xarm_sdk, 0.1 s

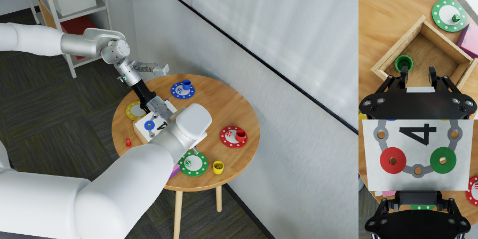R 526 -146 143, 20 41 -89, 96 10 26, 50. L 543 61 102, 28 -51 -81, -75 -65 15, 31. Camera 223 -614 911, 35 56 -75, 86 -51 2
right.set_servo_cartesian([525.5, -146.1, 143.5, 163.5, -21.8, 102.1])
right.set_gripper_position(610)
left.set_servo_cartesian([543.3, 60.7, 102.0, 169.8, -34.3, -43.2])
left.set_gripper_position(381)

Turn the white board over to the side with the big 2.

right.set_servo_cartesian([519.0, -123.7, 161.6, 158.2, -24.0, 105.2])
right.set_gripper_position(94)
left.set_servo_cartesian([535.0, 63.3, 115.6, 164.8, -37.0, -38.2])
left.set_gripper_position(393)
